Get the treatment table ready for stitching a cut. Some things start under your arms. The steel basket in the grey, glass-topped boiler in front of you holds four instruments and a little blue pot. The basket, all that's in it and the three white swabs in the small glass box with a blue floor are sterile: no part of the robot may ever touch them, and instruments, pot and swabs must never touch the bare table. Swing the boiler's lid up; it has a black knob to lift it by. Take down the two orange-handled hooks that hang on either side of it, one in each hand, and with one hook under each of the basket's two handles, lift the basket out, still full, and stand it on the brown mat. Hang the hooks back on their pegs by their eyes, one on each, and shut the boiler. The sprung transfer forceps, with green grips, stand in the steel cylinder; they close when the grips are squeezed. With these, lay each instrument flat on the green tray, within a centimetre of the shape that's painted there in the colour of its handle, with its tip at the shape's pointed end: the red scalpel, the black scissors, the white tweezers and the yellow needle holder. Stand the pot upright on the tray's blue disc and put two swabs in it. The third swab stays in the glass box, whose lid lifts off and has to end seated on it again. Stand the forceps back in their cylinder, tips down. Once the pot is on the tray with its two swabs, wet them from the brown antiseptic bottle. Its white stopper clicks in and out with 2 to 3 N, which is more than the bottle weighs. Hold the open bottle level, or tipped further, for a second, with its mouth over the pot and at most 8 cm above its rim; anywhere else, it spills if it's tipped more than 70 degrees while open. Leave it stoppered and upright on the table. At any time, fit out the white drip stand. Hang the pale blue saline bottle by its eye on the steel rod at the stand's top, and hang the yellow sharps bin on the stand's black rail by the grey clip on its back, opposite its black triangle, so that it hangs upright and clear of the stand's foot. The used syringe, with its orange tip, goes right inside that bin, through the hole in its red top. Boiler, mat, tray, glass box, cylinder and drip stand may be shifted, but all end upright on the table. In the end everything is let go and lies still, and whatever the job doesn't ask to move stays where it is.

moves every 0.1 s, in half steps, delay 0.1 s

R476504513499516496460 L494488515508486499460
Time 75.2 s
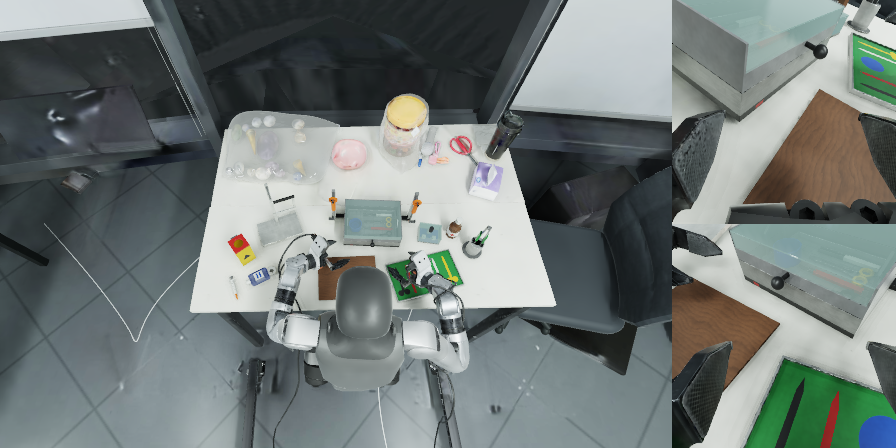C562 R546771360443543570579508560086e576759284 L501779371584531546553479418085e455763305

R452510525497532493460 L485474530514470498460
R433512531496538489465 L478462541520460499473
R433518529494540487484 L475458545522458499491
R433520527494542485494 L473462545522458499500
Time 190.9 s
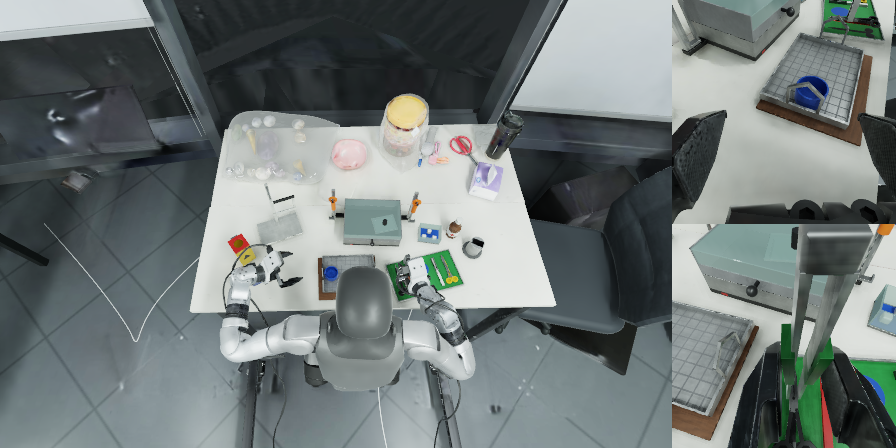C562 R548765355474546585595499530021e579755279 L466766352582542538542500409084e432741288

R505520497500508500490e504492484
R503520496
R500520498
R500518498
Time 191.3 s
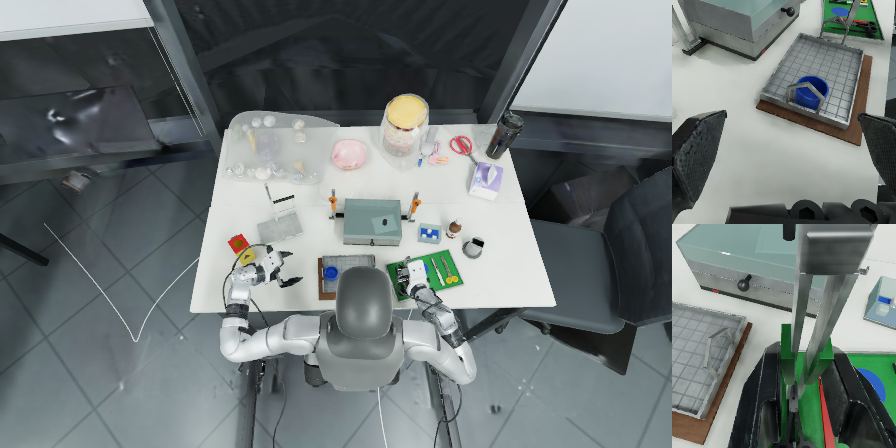C562 R549767355477545586597498526021e579754276 L466766352582542538542500409084e432741288

R498514498
R498508498
R499506496e506494499
R499506496
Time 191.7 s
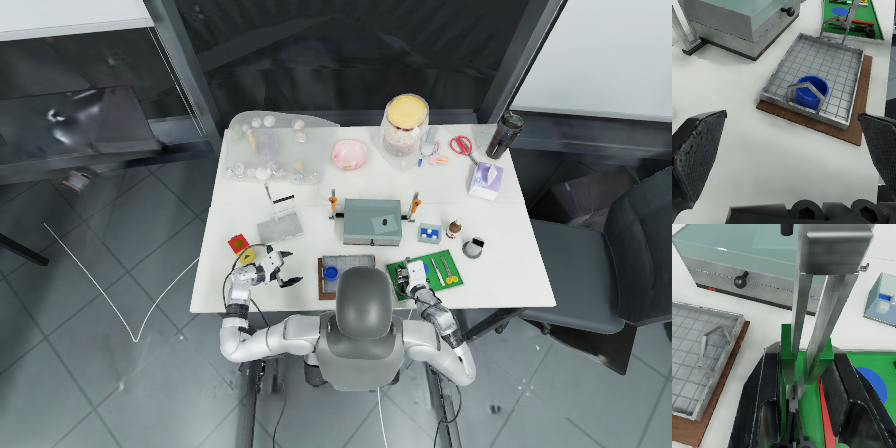C562 R549769355478545587597498526021e579754276 L466766352582542538542500409084e432741288

R497506495
R498504498
hold
hold
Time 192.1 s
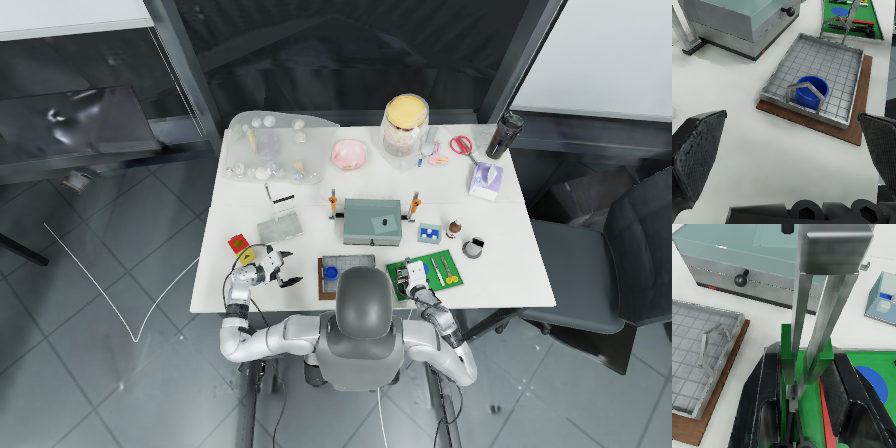C562 R549769355478545586597498526021e579754275 L466766352582542538542500409084e432741288

hold
hold
hold
R500500500498500500509
hold
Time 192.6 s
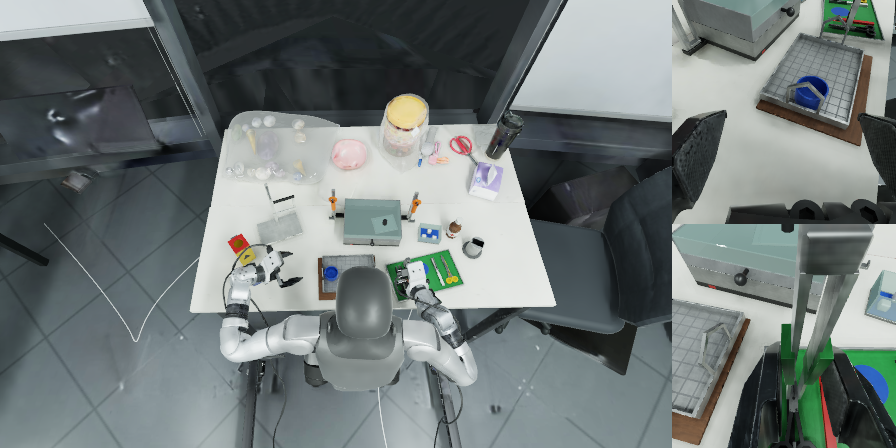C562 R549769354478545586597499526021e579754275 L466766352582542538542500409084e432741288

hold
R500500500500500498509
hold
hold
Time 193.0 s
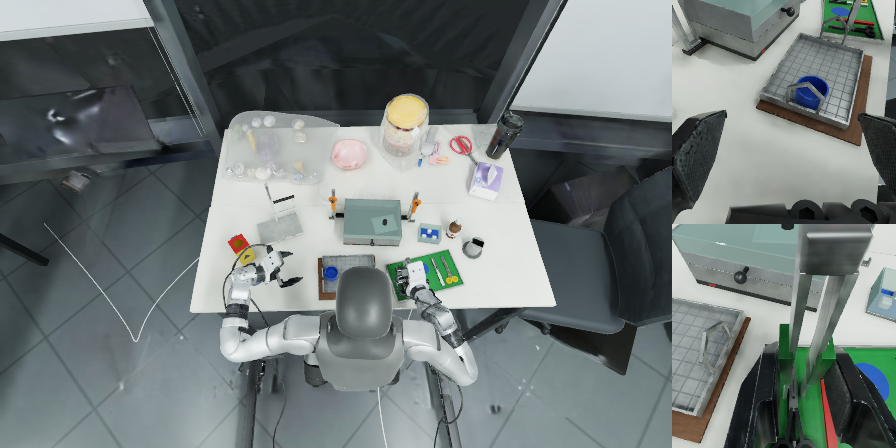C562 R549770354478546586597499526024e579754276 L466766352582542538542500409084e432741288

hold
R498498500502498500509
R498470500
R500440500502496500500
R486414500498482502500
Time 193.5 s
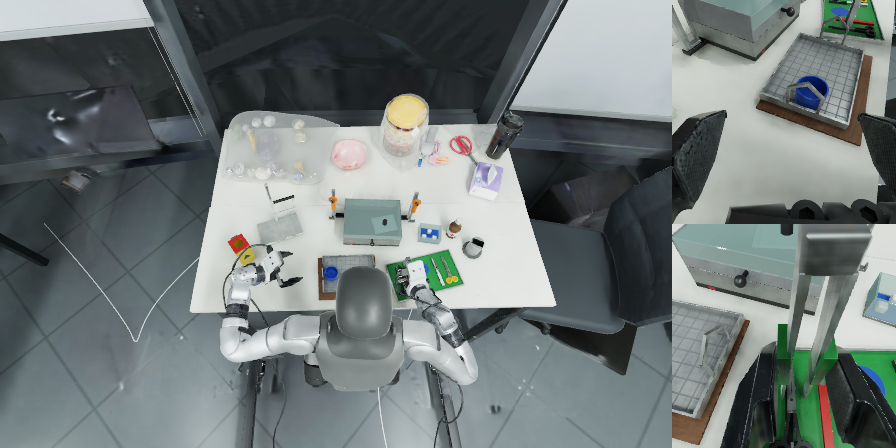C562 R549767355478545586597498526025e581752277 L466766352582542538542500409084e432741288

R476406499496470501500
R450430499495464503500
R435460501495466505500
R441484503495476507500
